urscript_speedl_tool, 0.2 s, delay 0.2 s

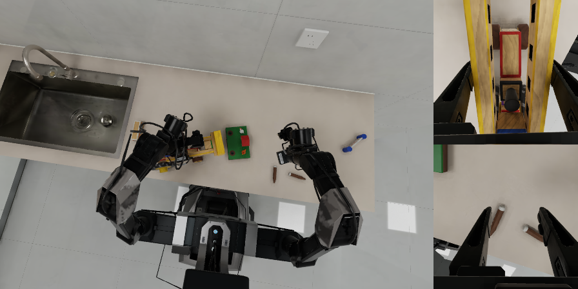R 278 794 114, -3 97 26, 96 -5 28, 46. L -119 765 126, 33 94 8, 20 1 -98, 67. Camera 950, -1 98 19, 100 1 0

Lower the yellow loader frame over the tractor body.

speedl(in_tool([0.000, 0.000, 0.000, 0.00, 0.00, 0.00]), a=5) # right
rq_move(139) # right
speedl(in_tool([-0.006, 0.001, 0.014, 0.00, 0.00, 0.00]), a=5) # left
rq_move(192) # left
